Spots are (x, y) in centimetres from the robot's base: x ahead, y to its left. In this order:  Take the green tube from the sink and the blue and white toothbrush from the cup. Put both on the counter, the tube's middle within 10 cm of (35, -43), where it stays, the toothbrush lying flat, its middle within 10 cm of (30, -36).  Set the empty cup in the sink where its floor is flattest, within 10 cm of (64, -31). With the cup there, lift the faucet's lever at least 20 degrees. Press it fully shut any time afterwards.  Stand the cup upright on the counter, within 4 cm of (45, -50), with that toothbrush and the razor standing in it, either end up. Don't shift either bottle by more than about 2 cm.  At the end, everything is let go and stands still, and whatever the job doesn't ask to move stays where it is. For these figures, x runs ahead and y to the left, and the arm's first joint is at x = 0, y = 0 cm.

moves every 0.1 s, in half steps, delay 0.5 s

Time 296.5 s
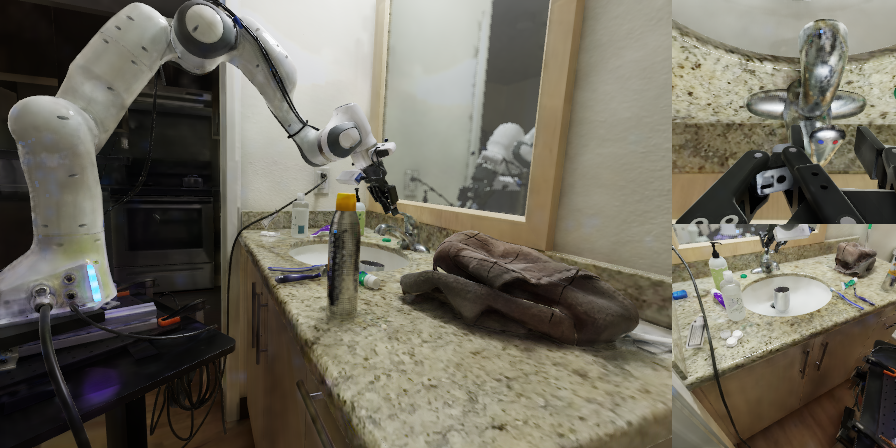C508 R548528512546587518464499593044e426431444

hold
hold
hold
hold
hold
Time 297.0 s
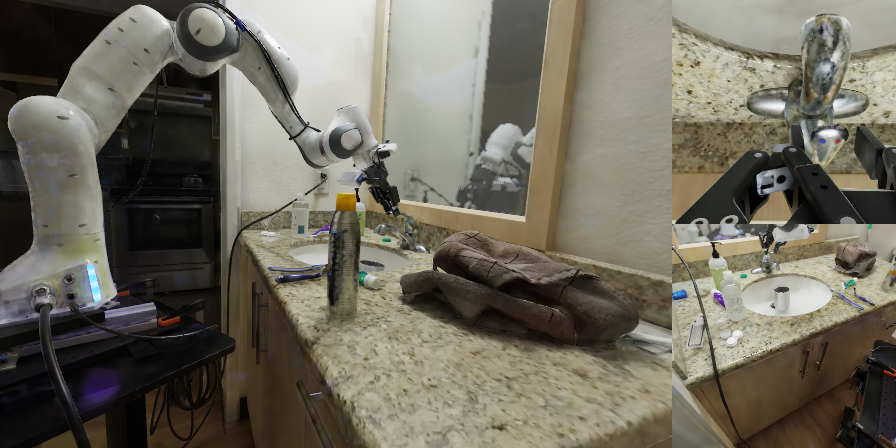C508 R549529512546587518465500594044e427432444

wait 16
R502500500500500498460
R502500500500500498460
R502500502500500500460
R502500502502500500469
R502500502502500500474
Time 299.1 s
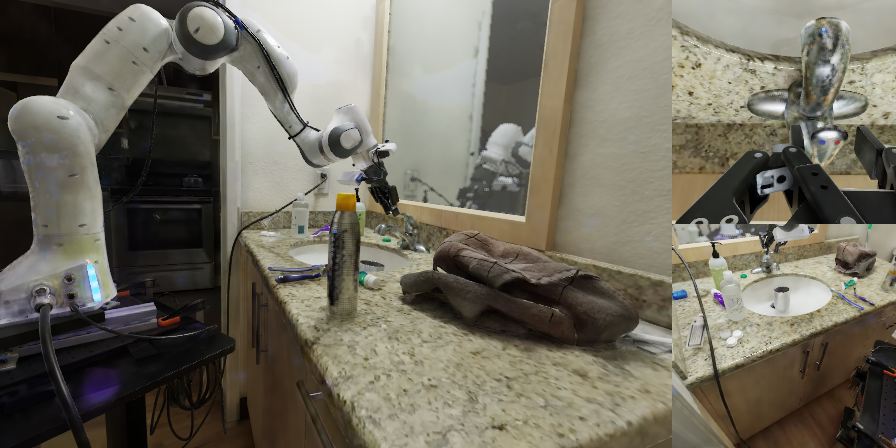C508 R548529512546587517465500594044e426431444

R502500502502500500474
R502500502502500500474
hold
hold
hold
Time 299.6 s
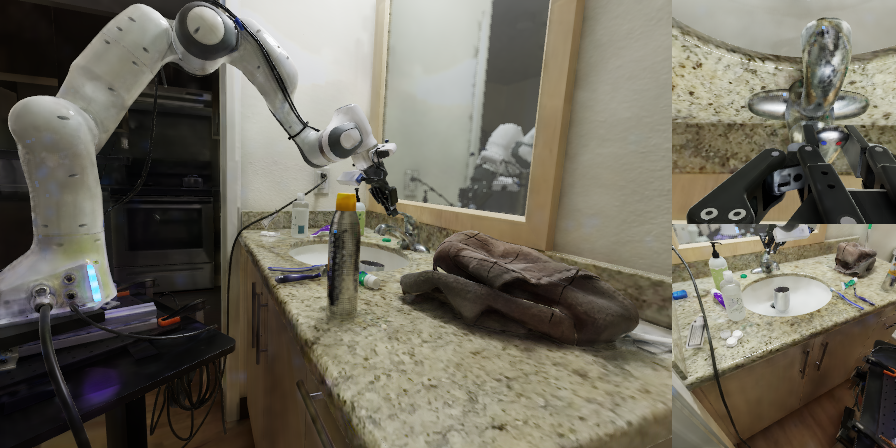C508 R548529512546587517465500594027e426432444

hold
R511488507499500506490
R521476509496500513490
R534466513493500521490
R545458518493500525490
R555454521495500519490
R560456522500498512490
R560458522501498506490
R553466521
R551470519504496499490
R549474519506496497490
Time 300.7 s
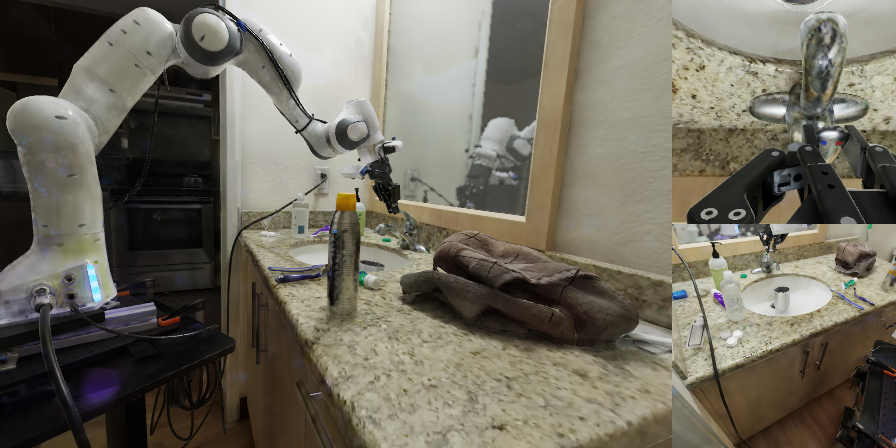C508 R550527512538592513466501594027e428434445

R549474519506494497490
R549476519506494497490
R549476519504494497490
R547478518504494497490
R545478518505494495490
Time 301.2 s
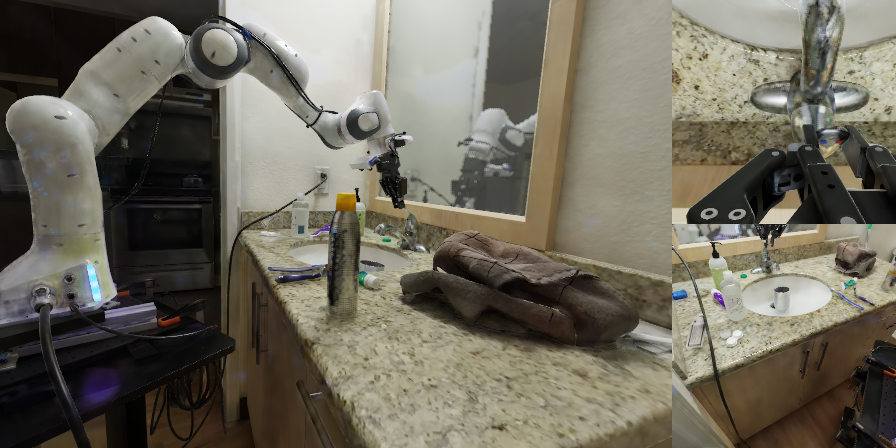C508 R554523514533594510467501594026e432439446

R545478518507494493490
R545478518507494491490
R545478518507494491490
R545478518507494491490
R545478518507494491490
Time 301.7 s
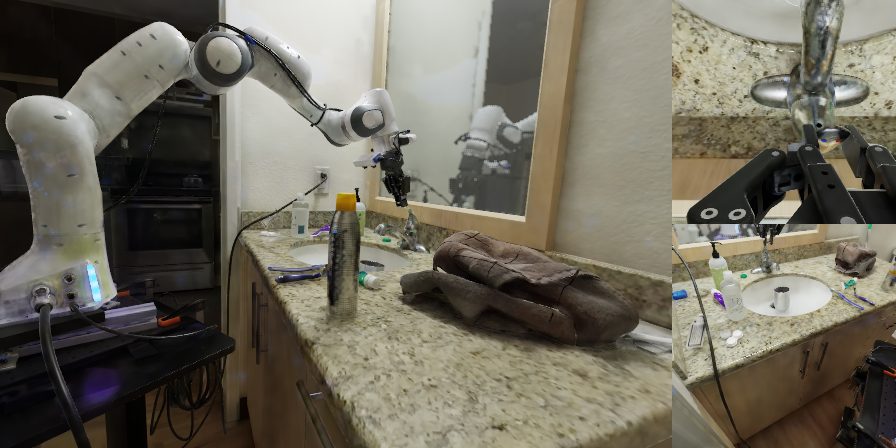C508 R556522514531595509467501594026e434442447

R545478518507494491490
R545478518507494491490
R530488512509494489490
R515496506509494489490
R500506500510494484490
R485516496510494484490
R472526490509496481490
R459538483507496481490
R451550481507498481490
R445562479506498483490
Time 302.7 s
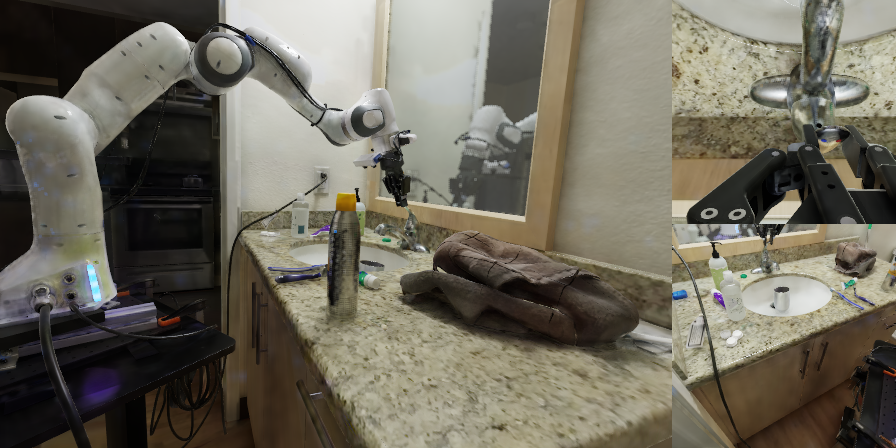C508 R556522514531594510467501594026e433442447

R449558483501500490490
R447566481
R451568482496500501490
R455566484
R464556487
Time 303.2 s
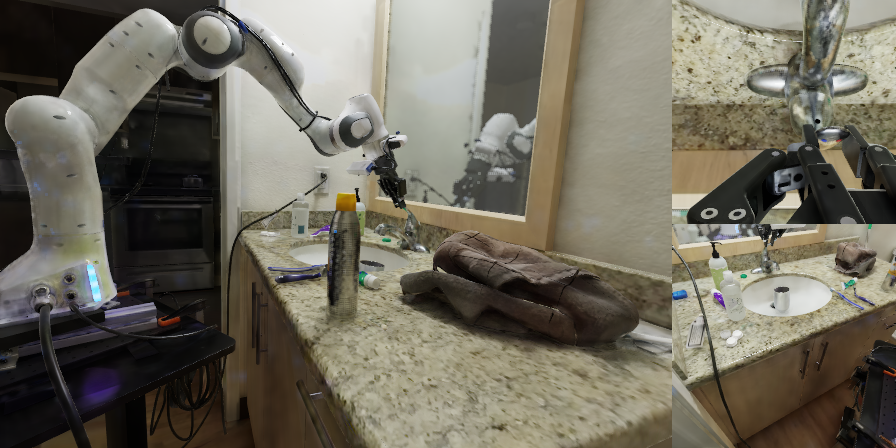C508 R554523514544588518465499594026e429434444

R468550488495500505490
R472544490495500505490
R468550488495500505490
R466554489493500505490
R462560487493500507490
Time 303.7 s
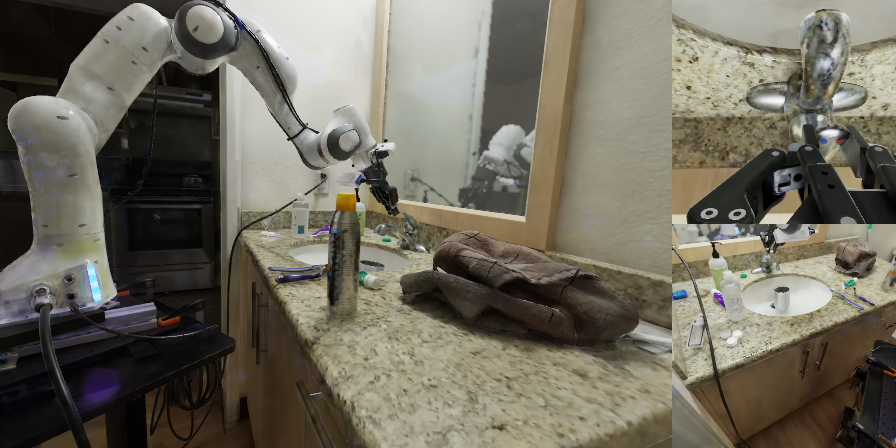C508 R549529512549585520465498594026e426431444

R460564485493500507490
R460564485493500509490
R460564485491500509490
R460564485491500511490
R460564485491500511490
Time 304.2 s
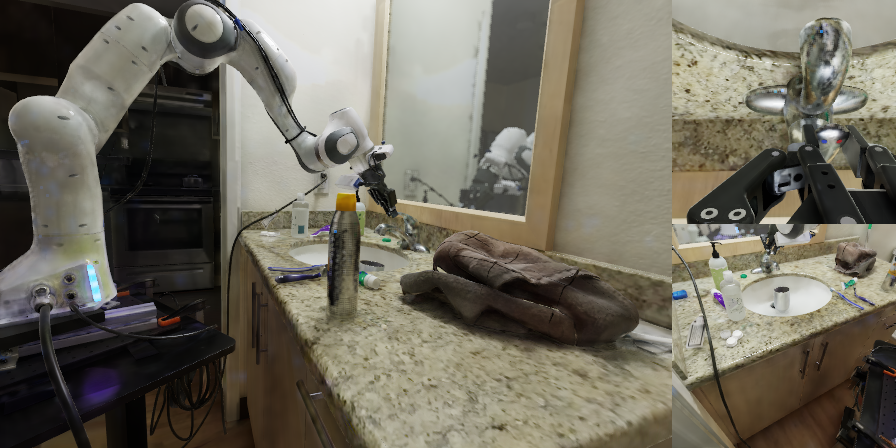C508 R548529512550584521465498594026e426431444

R460564485489500512490
R460564485489500512490
R460564485489500512490
R460564485491500511490
R460564485491500511490
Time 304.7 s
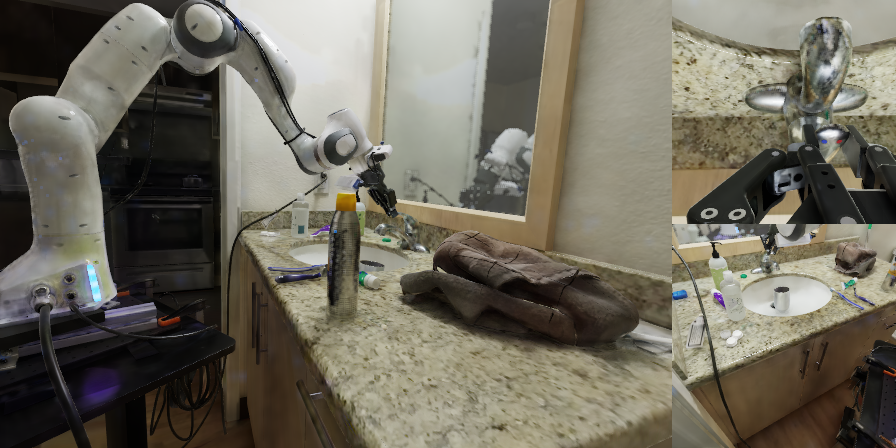C508 R548529512552583522465498594026e426431444

R460564485491500511490
R460564485489500512490
R460564485489500512490
R470546490493500509522
R481528495497500506522
R492514497498500502522
R506490503502500498515
R511480507502500498505
R511484507
R485476494
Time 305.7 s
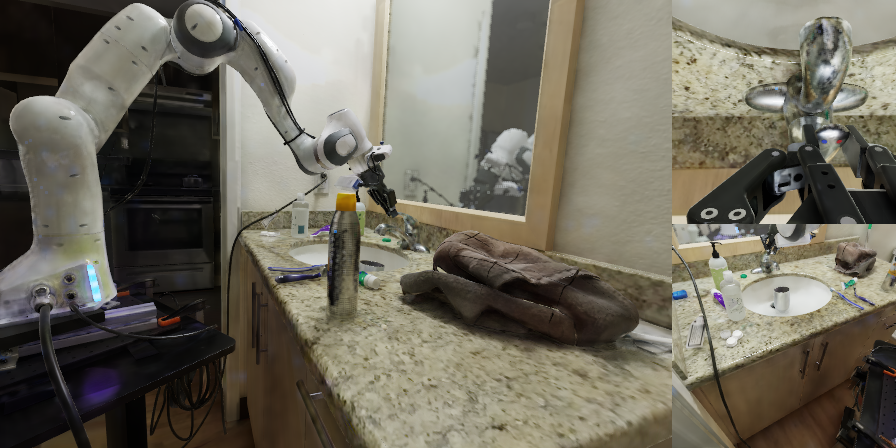C508 R548530511552583521465498594030e425431444

R459468483
R453470480
R437486466495498507495
R427504454492498513495
R417520443488496518500
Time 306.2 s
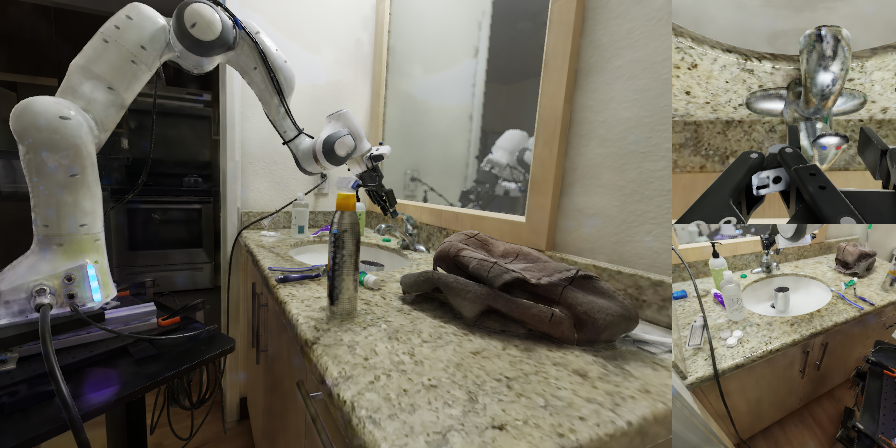C508 R547530511552583521465498594048e425430444

R435518452490496516500
R442526447488494518500
R448536443485492522500
R447548435483492525500
R461536451489494520500
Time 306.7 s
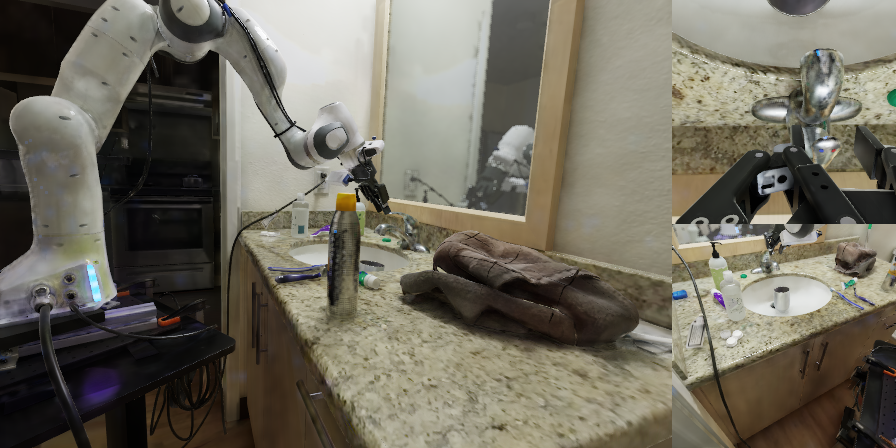C508 R540527507550584520465498594043e420424441

R479548463492494517500
R494560471492494517500
R504574471492494517500
R518586483494494513500
R528588498497494510500
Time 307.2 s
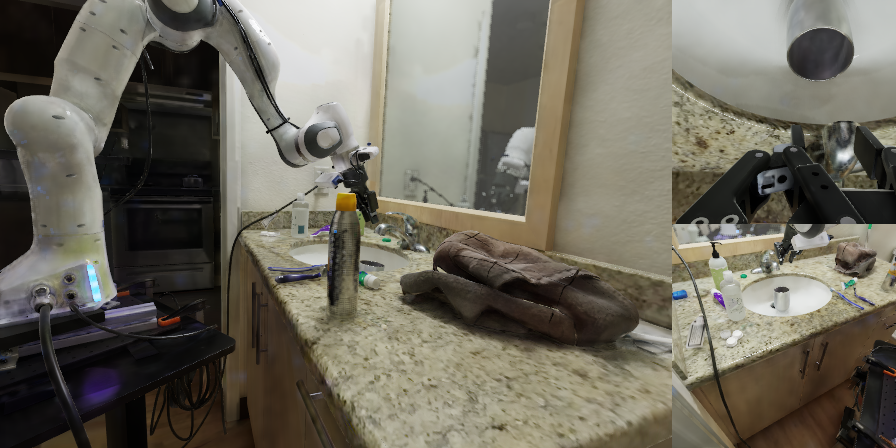C508 R530534496539591514464501593043e418421437

R534580510499496506500
R538566515501496504500
R539554517
R539544517
R536536515
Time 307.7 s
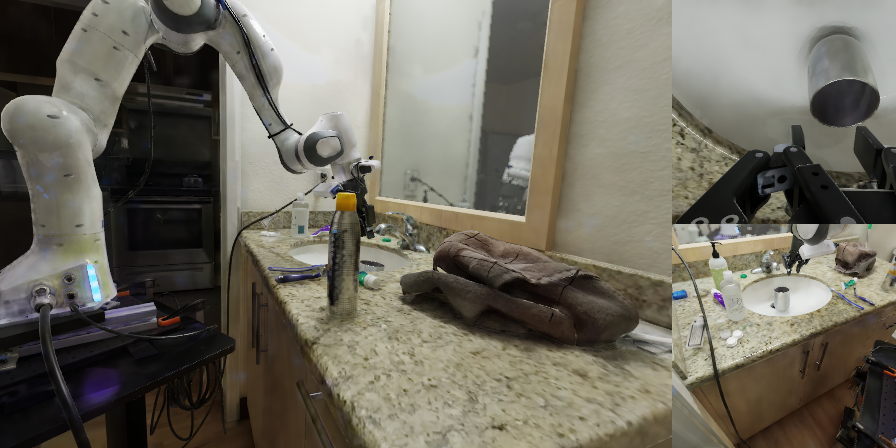C508 R527545489531595509463503593043e421423436

R534532513
R532530512
R532528510
R532528510
R530526510
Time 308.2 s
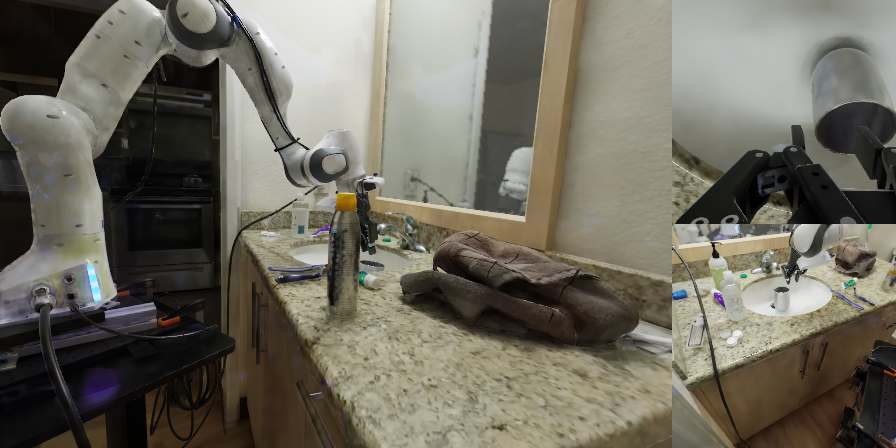C508 R529555489528596508463503593043e426429438

R529522508
R527518508
R525514507
R523510507
R523510507
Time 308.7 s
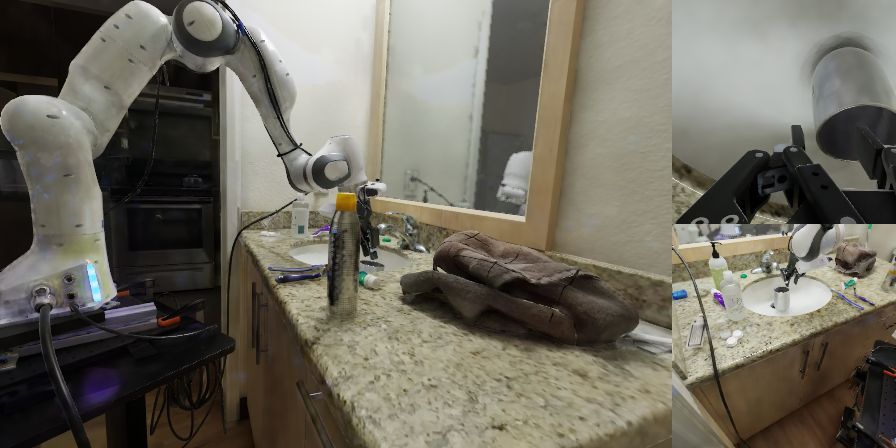C508 R530559490528596509463503593043e429432439

R521510505
R515508504
R506506503
R503502504
hold
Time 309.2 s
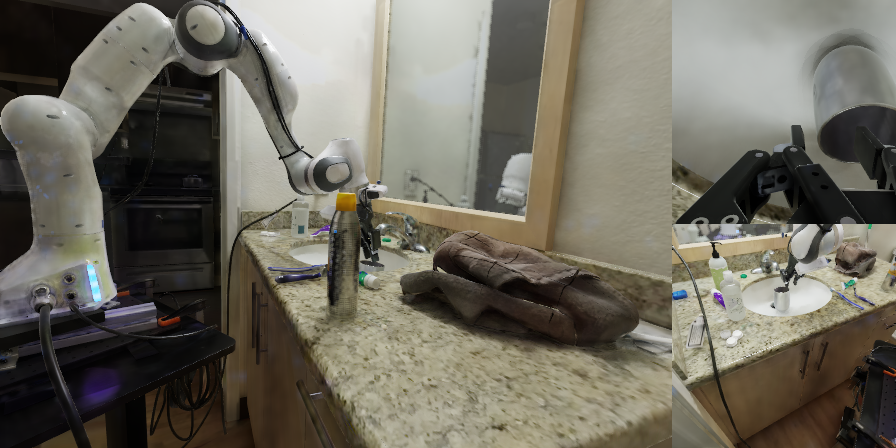C508 R531560490528595509462503592043e430433440

R496496501
R496496501
R496496501
R496496501
R496496501
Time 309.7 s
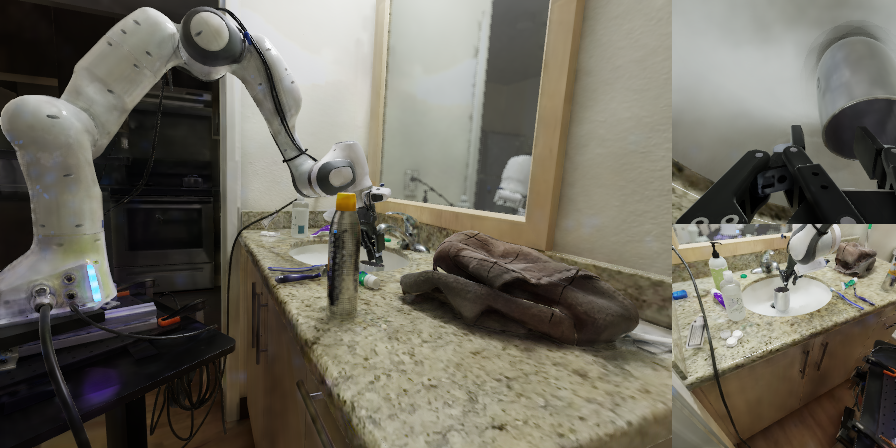C508 R534562491529595510461503592043e432435440

R496496501
R496496501
R496496501
R496496499
R496496499
R495498497
R495498497
R495498497
R495500497
R495500497
R494500497
R495500497
R495500497
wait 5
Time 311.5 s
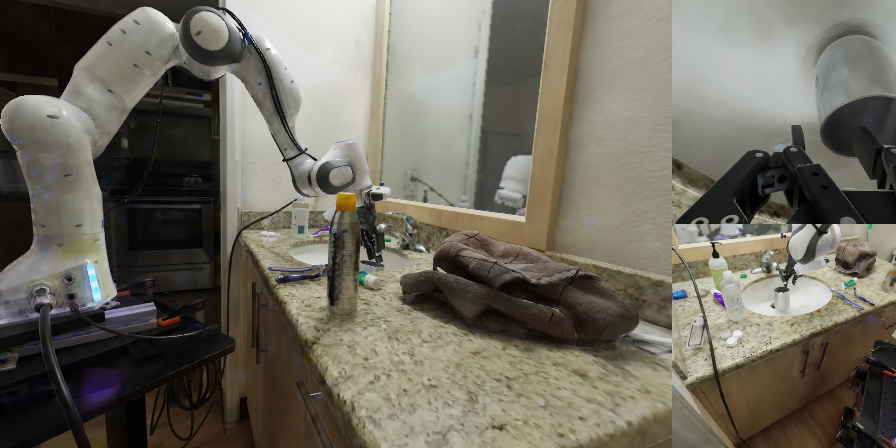C508 R534562491529595510461502592043e431435440

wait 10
R506516503
R511528505
R515538506
R515538508
R522538511
R526534513
R528532514
R530534516
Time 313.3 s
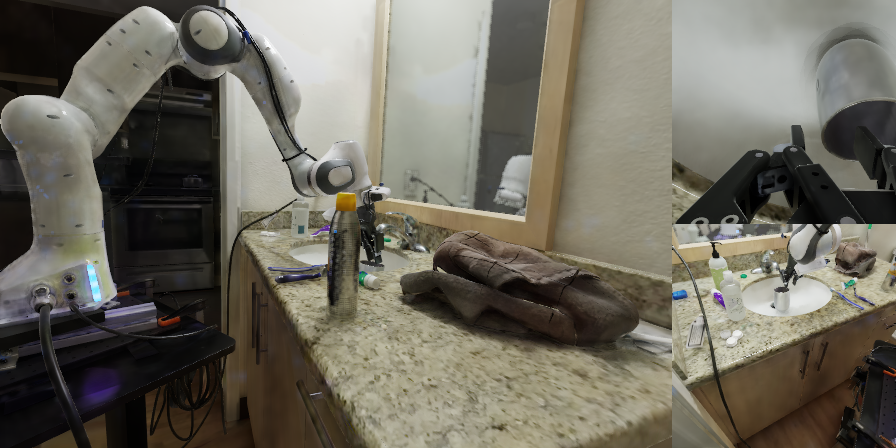C508 R533562491529595509461503592043e431435440

R530534516
R530534516
R530530516503500494500
R528524516503500494500
R526518515503498494500
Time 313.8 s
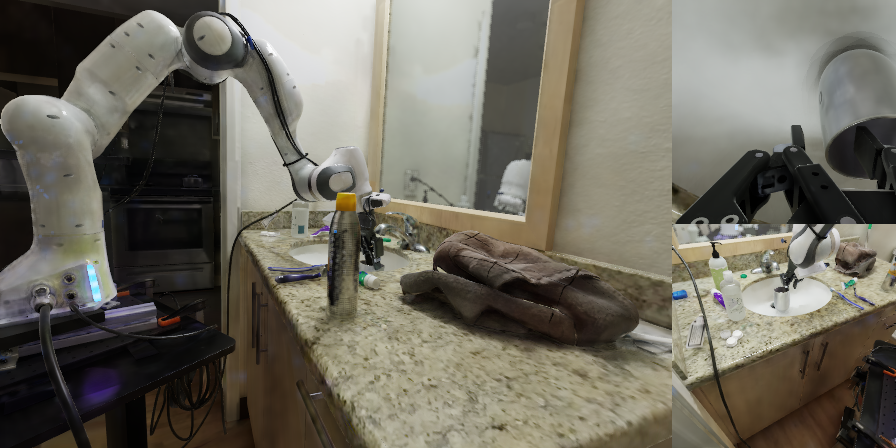C508 R533566490527596509461503592043e433437441

R524514515
R522514515
R522514515
R518514512
R513512508
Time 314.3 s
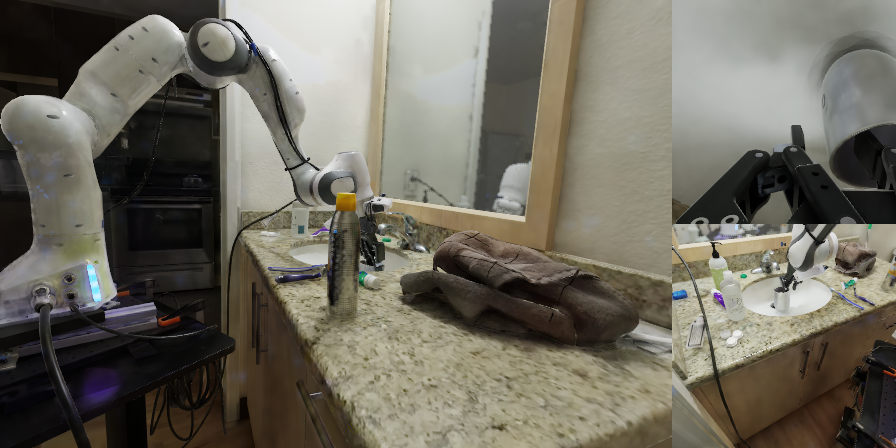C508 R534569490527596509461503592043e435440442

R508506503
R504500501
R502496500
R500496498
R497496496
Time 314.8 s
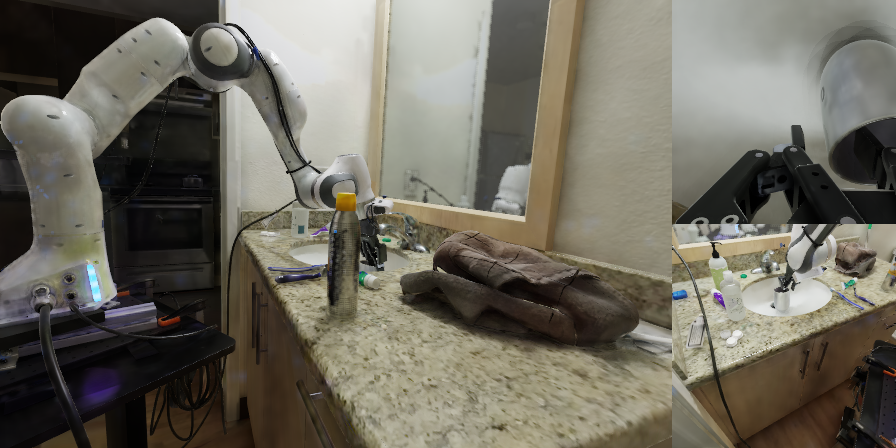C508 R536571492529595510461502592043e436442442

R495498497
R495498497
R495498497
R495498497
R495498497
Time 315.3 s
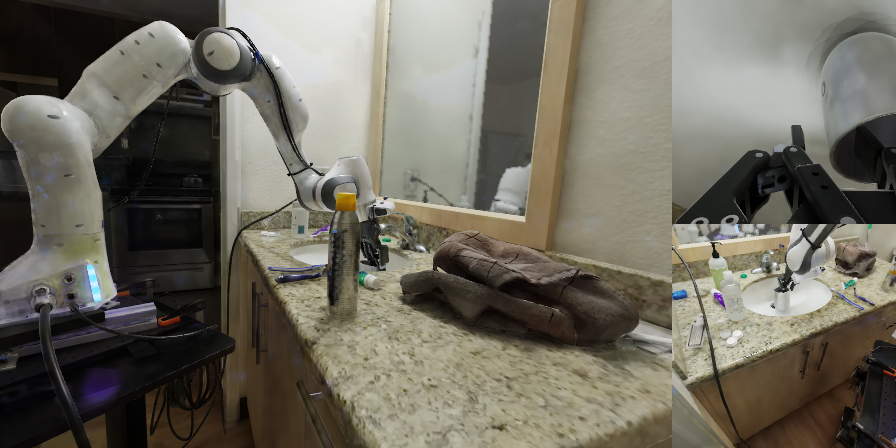C508 R537572492529595510461502592043e436443443

R495498497
R495498497
R495498497
R495498497
R495498497
R495498497
R496498499
R496498499
R496498499
R496496499
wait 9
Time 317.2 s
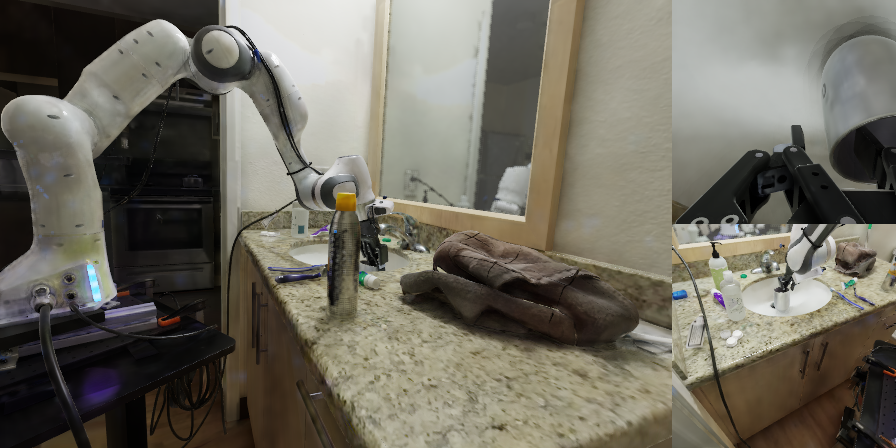C508 R537571492529595510460503592043e436442442

R502502502500502500460
R502502502500502500460
R502500502500502500460
R502500502500502500470
R502500502500502500480
R502500502500500500490
R502500502500500500492
R502500502500500500492
R502500502500500500492
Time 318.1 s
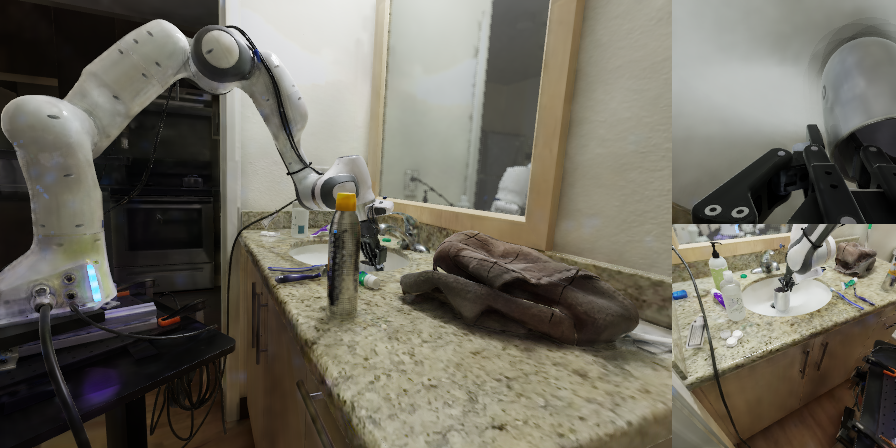C508 R537571492529595510461503592020e436442442

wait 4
R487472496
R474442487
R461404467
R450374448
R455362419502500498492
R460364399
R472376383503496495492
R483390377503496495492
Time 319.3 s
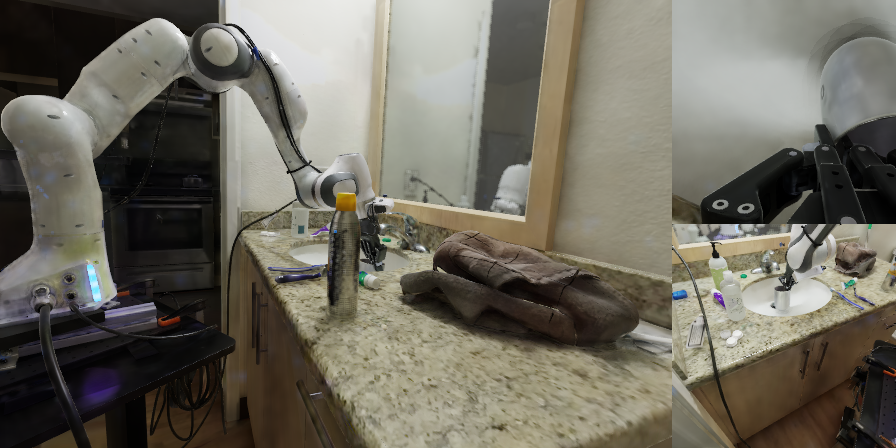C508 R536568492529595510461503592008e434440441

R493404376503496495492
R499414377505496495492
R501430391505494495492
R501444405505494495492
R502454415505494495492
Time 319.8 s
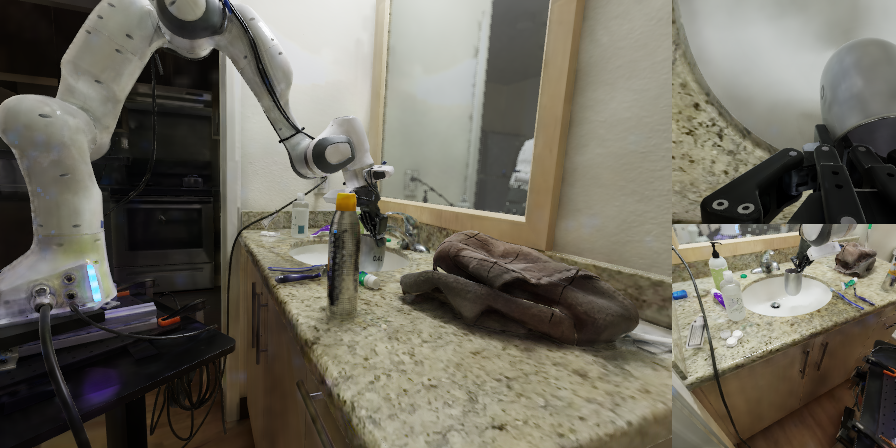C508 R535545477532594508463504593008e424425432

R497468446505494495492
R501474445505494495492
R504478439505494495492
R508476426505496495492
R506480439503496495492
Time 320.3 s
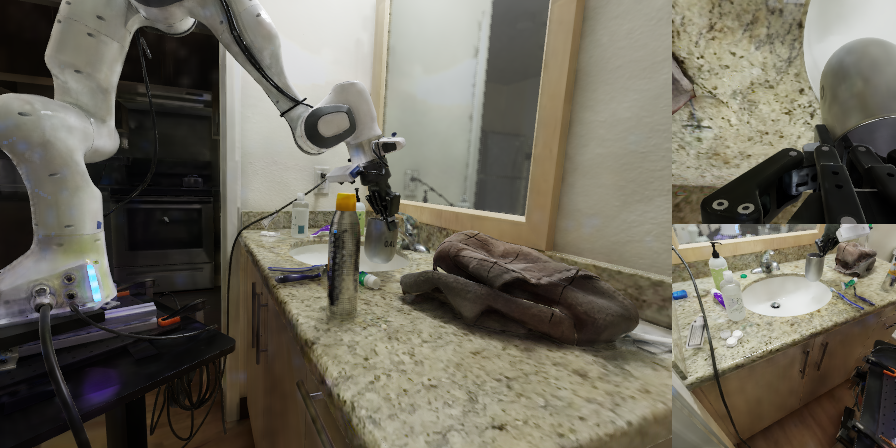C508 R539531454535593509463505593008e417417422

R509484434503496494492
R510488438505496493492
R512490440505496493492
R513500446505496493492
R512508458505496493492
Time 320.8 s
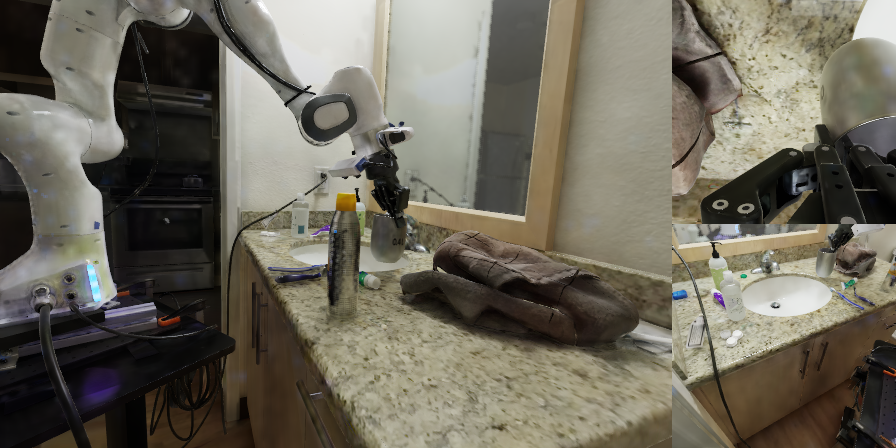C508 R541528440537592510463505593008e416416418

R512514470505496493492
R512514484505496493492
R511518494505496493492
R512518500503496494492
R512520502503498492492
